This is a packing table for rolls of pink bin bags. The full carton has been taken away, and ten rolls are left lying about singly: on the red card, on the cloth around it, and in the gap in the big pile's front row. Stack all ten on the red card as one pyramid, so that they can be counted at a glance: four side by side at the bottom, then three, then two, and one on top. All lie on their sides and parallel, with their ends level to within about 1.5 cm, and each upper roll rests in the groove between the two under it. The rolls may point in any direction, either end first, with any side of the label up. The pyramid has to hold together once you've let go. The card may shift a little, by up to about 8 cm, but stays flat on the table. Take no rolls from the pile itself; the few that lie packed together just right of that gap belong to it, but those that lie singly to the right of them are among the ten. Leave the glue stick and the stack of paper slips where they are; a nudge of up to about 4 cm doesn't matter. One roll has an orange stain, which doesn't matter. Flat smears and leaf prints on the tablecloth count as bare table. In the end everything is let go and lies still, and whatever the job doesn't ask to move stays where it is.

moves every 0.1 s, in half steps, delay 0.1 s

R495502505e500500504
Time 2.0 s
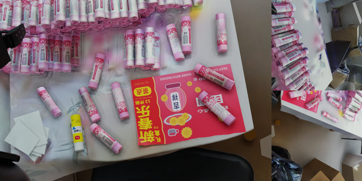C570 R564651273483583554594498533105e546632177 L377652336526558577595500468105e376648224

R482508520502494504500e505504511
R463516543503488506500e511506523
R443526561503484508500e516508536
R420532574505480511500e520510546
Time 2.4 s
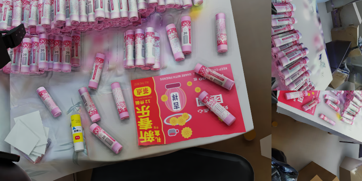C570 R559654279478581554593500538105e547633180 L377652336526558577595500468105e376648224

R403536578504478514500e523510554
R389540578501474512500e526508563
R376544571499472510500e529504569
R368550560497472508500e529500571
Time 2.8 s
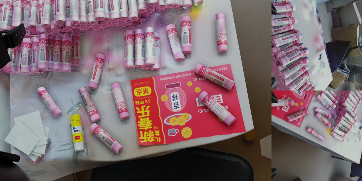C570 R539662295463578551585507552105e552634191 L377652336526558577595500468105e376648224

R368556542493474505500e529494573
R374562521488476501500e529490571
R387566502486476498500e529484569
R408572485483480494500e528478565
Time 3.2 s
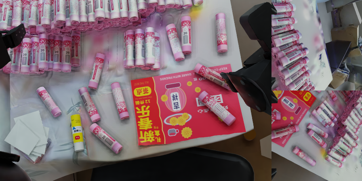C570 R513674302453579539575513565105e558633205 L377652336526558577595500468105e376648224

R432576470483484490500e527476559
R454576455480486484500e527472553
R478574448480488482500e524472547
R497570446481492480500e523472540
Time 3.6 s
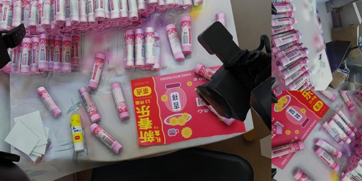C570 R501689295456587524570516570105e563628216 L377652336526558577595500468105e376648224

R514562448483496480500e520472532
R522552449484496482500e517474526
R527542458488498483500e515478520
R522530469490498487500e510484515
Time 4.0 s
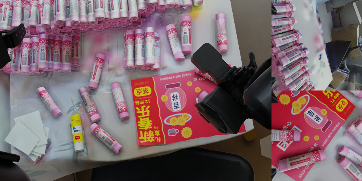C570 R503701285468594512570515570105e567623222 L377652336526558577595500468105e376648224

R514516482493498493500e505490509
R507506493e502496504
hold
hold
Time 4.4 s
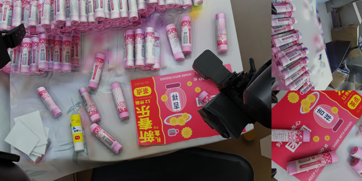C570 R505704281472596509570514570105e568621224 L377652336526558577595500468105e376648224

hold
hold
R500504498500502500460
R498506498500502500460
R496508498500502500460
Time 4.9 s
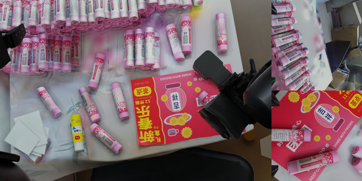C570 R506705281473596509570514570088e568621223 L377652336526558577595500468105e376648224

R494508501502500502464
R494514497500500502478
R495518493498500500489
R495522495e499500506
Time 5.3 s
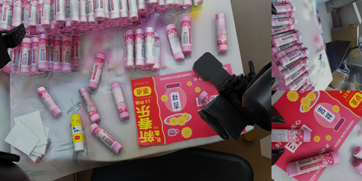C570 R505707281473596509571514569045e567622223 L377652336526558577595500468105e376648224

R494522497e501498506
R500518500
R500514502502500500493
R498512502502500500493
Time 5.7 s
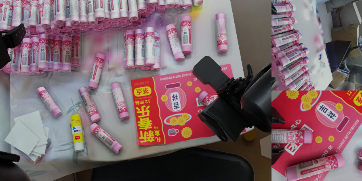C570 R505711280473596509571514569042e567622224 L377652336526558577595500468105e376648224

R498508498500500500473
R496502498498500502477
R496500500500500502485
R498500500500500500494
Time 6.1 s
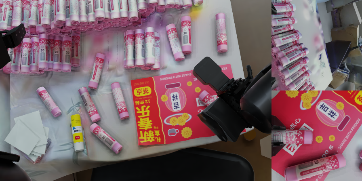C570 R505712280472596509571514569020e567622224 L377652336526558577595500468105e376648224

R498490500500500500495
R498478500500500500495
R498470504502500500505
R500468504
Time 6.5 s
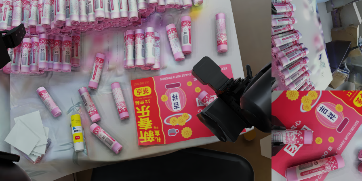C570 R505710280473596509571514569020e567622224 L377652336526558577595500468105e376648224

R500468502
R500472504
R500484504
R500494504e507490505
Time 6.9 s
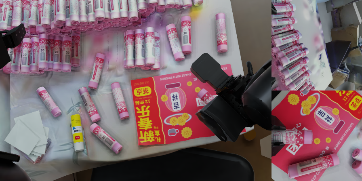C570 R505704280473596509571514569020e568621224 L377652336526558577595500468105e376648224

Re505490505
hold
hold
hold
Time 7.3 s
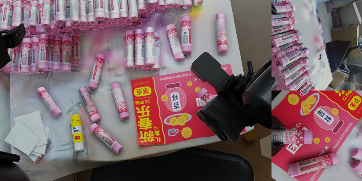C570 R505704280473596509571513569020e569620225 L377652336526558577595500468105e376648224

R490500503500500504500e498500502
R467500508503504508500e495506507
R435498514507506511500e488512514
R406496519508510517500e481518522
R390492523509516521500e475520527
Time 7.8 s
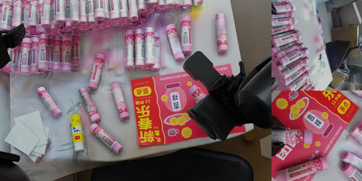C570 R495704283467593514573515567020e567621226 L377652336526558577595500468105e376648224

R386488526506522519500e470522532
R390488523502528516500e466522536
R402490522499532512500e465520541
R419496514493534507500e465516541
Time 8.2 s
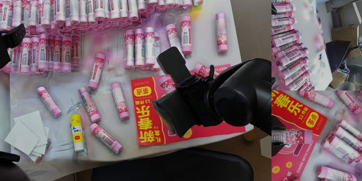C570 R473701288460588525582523552020e561626233 L377652336526558577595500468105e376648224

R438506505488534499500e465514541
R458512499485532494500e464510539
R473516491485530490500e470506534
R486518488484524488500e473504529
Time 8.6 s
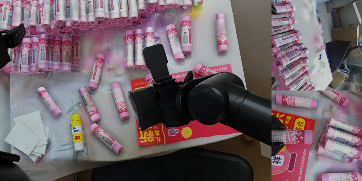C570 R462702290468591527593525527020e554628240 L377652336526558577595500468105e376648224

R494516487487516490500e481502522
R499510492493510493500e488500514
R498504496e495500507
hold
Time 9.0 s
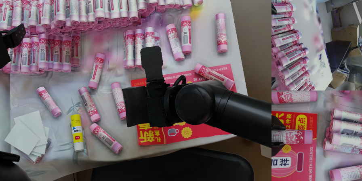C570 R461705288477594523597520515020e551629244 L377652336526558577595500468105e376648224

hold
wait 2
R500510500
R500518500
R500522500
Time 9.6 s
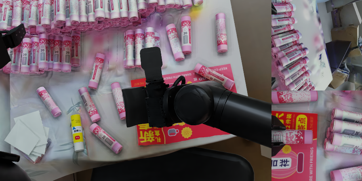C570 R461706288477594523597520514020e550629244 L377652336526558577595500468105e376648224

R500522498
R500516498
R498514496
R496514497
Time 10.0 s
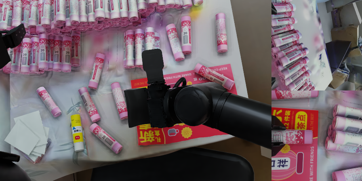C570 R461710288477595523597520514020e549630244 L377652336526558577595500468105e376648224

R498512496
R498508498
R498504498
R498502498500500500515
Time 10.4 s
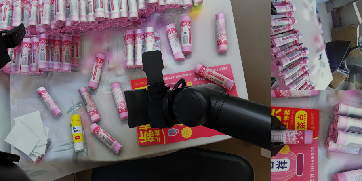C570 R461711288477595523597520514020e548630244 L377652336526558577595500468105e376648224

R498502498500500500515
R500498498500500500514
R500496498500500500507
R502488500500500500507
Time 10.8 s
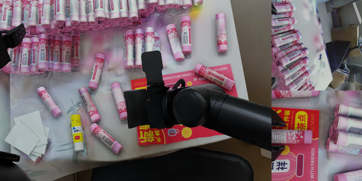C570 R460711287477595523597520514036e548631244 L377652336526558577595500468105e376648224

R504480502500500500505
R504472503
R505468505
R502480504
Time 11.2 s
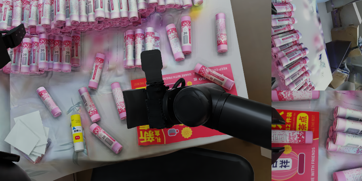C570 R461708287477595523597520514042e549630244 L377652336526558577595500468105e376648224

R503492506
R502498502
R500498502
R500496502
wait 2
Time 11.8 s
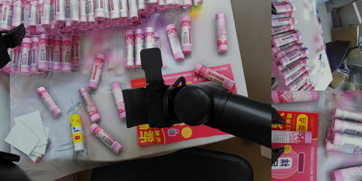C570 R461706287477595523597520514042e550629244 L377652336526558577595500468105e376648224

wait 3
R500500504500498500500e500498502
R501500512504494502500e503494506
R501498524511488505500e509488509
R506498532515480506500e514480512
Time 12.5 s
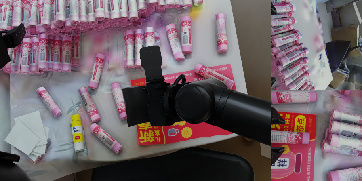C570 R461705289475594524596521518042e551628245 L377652336526558577595500468105e376648224

R512498535517474506500e516476516
R519498538519468504500e518470518
R527498537518464502500e521466520
R538500534514462498500e521464520
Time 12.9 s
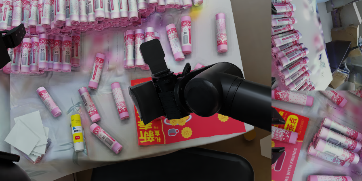C570 R463704296464588529588523541042e554623248 L377652336526558577595500468105e376648224

R550502528511462495500e522460519
R561504525507462493500e522458517
R575506517503462490500e522458515
R587506518498466486500e522458511
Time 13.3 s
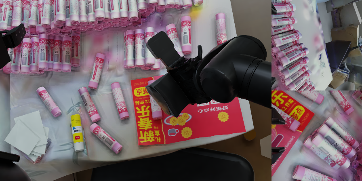C570 R472704301458588523573518566042e559615251 L377652336526558577595500468105e376648224

R592504513496470484500e519460510
R596502513494476483500e519462508
R595500507492480483500e517466506
R586496508492484485500e514470502
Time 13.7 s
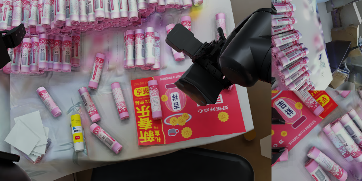C570 R491705302463592511559514580042e563607253 L377652336526558577595500468105e376648224

R573494505492490487500e512476503
R555494503493494489500e508482501
R534496500495496493500e504490502
R514500500e502496500
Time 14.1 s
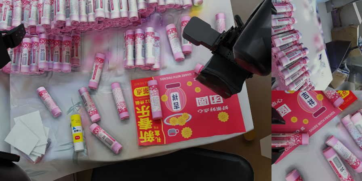C570 R504703303471595503554514583042e565603253 L377652336526558577595500468105e376648224

R506502497
R502504498
R502504498
R502504498
R500502496
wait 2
R498514498
R498524500
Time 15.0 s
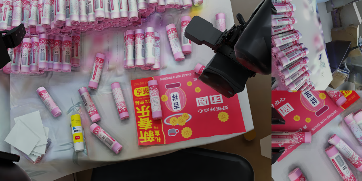C570 R505704303471596503554514583042e565603254 L377652336526558577595500468105e376648224

R500528498
R500528498
R498530498
R500520496
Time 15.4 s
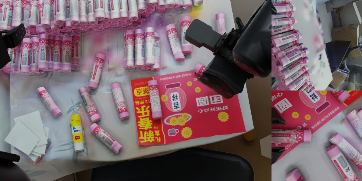C570 R504709304471596503554514583042e563605254 L377652336526558577595500468105e376648224

R500514496500500500495
R500512500500500502495
R500508498500500500474
R502504498500500500476
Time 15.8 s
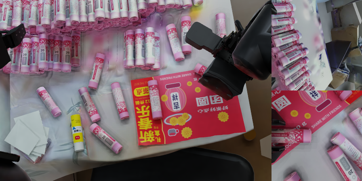C570 R504712303471596503554514583034e562607254 L377652336526558577595500468105e376648224

R500500498500500500485
R500500498500500500492
R500488500500500500492
R500476500500500500492
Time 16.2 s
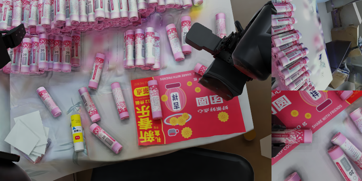C570 R504712303471596503554514583023e563606254 L377652336526558577595500468105e376648224

R500478504
R499476506
R498472504
R497466506
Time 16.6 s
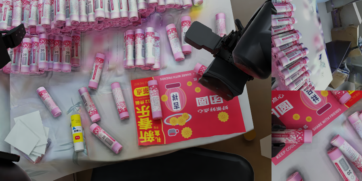C570 R504708302471596502554514583023e564605254 L377652336526558577595500468105e376648224

R497464506
R498470504
R498484504
R500494504
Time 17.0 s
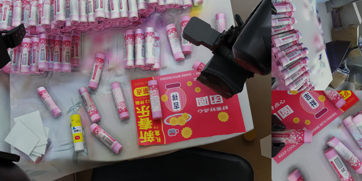C570 R504703303471596502553514583023e565602254 L377652336526558577595500468105e376648224

R500496504
R500496504
R500496504
R500496502
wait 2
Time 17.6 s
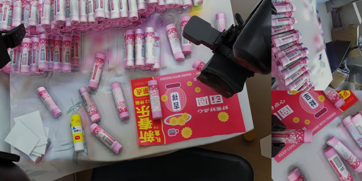C570 R504702303471596503554514583023e565602253 L377652336526558577595500468105e376648224

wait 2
R492502499500502502490e498502500
R471504495501504508490e498506498
R442506489502508516490e496514497
R419506480502514520490e495520495
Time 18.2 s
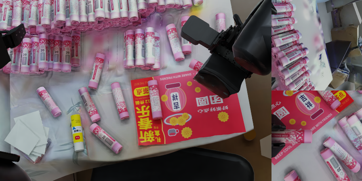C570 R500702303468594505555515582023e565603253 L377652336526558577595500468105e376648224

R406504475503522524490e493524491
R400500474501528526490e493528489
R406500471497536523490e490532487
R416498470490542519490e490534485
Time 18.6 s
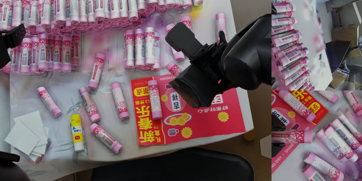C570 R482702300454588515567523570023e564607251 L377652336526558577595500468105e376648224

R432500472486546516490e490532485
R450506472483548510490e492530483
R468512466480546504490e492528483
R481516462478540501490e492526483
